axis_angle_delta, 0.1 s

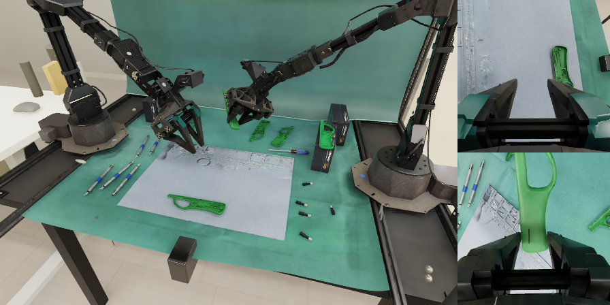R 92 -7 106, 13 62 -77, 57 -68 -45, 34. L -104 47 129, -15 -63 -76, -99 8 13, 40. Camera -630 -188 493, 79 22 -57, 27 -96 -1

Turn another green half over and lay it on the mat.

right position: -3.1 -0.8 2.7; rotation: 0.58 -0.59 0.56 28.4; gripper: 2.4
left position: 4.1 1.6 3.0; rotation: -1.00 0.01 0.10 20.7; gripper: 4.0
